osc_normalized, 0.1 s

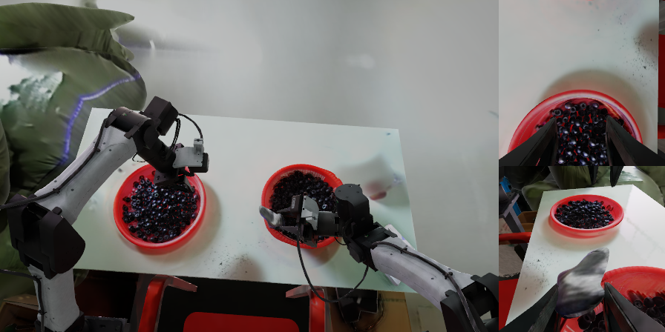R 285 -84 129, 10 92 -38, 99 -12 -2, 39. L 369 156 147, -12 -46 -88, -98 -6 17, 46. Camera 58 -12 909, 43 2 -90, 7 -100 1

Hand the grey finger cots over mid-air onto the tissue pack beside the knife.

[-0.022, -0.078, -0.005, 0.001, -0.008, -0.049, 0.42, 0.013, 0.019, -0.015, 0.024, 0.010, 0.058, 0.05]
